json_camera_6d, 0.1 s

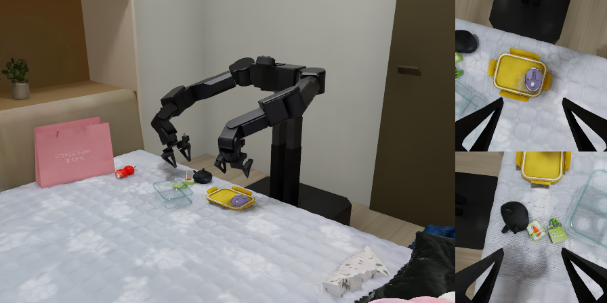R -216 51 1976, 44 90 0, -57 28 -78, 99. L 34 87 1701, 18 74 65, 90 15 -42, 99. Camera 818, 0 -94 -34
{"right": {"position": [-0.216, 0.051, 1.976], "rotation": [0.694, -0.347, -0.631, -0.567, 0.276, -0.776], "gripper": 0.099}, "left": {"position": [0.034, 0.087, 1.701], "rotation": [0.410, -0.653, 0.637, 0.895, 0.153, -0.419], "gripper": 0.099}}

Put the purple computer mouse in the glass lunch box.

{"right": {"position": [-0.232, 0.058, 1.957], "rotation": [0.783, -0.415, -0.464, -0.350, 0.322, -0.880], "gripper": 0.099}, "left": {"position": [0.034, 0.087, 1.701], "rotation": [0.412, -0.652, 0.637, 0.894, 0.154, -0.420], "gripper": 0.099}}
